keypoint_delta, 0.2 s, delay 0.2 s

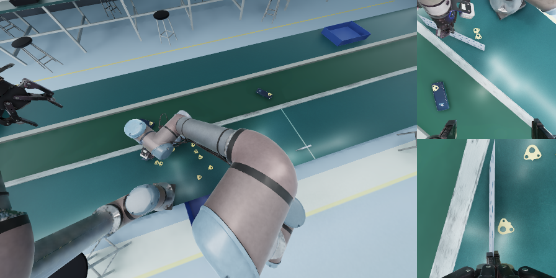R -315 699 244, -5 99 9, 54 11 -83, 2. L -595 340 244, 0 100 0, -55 0 -84, 88. Camera 778, -3 92 39, 100 3 0

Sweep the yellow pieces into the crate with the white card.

R511500489499500493497500503 L500500500500500500500500500
